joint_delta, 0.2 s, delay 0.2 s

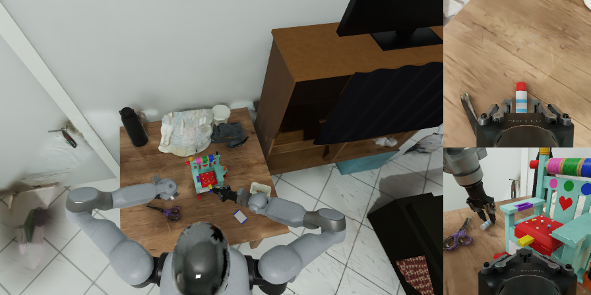R joints -7 39 -73 102 57 8 -4, 447 19 84, 39 84 -38, 91 -42 1, 0. L joints -14 -34 86 -110 -149 -25 -68, 439 295 15, 28 28 -92, 71 -70 0, 35. Camera -81 -37 1403, 52 0 -86, 3 -100 2

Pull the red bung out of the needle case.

L515502481506505510493465
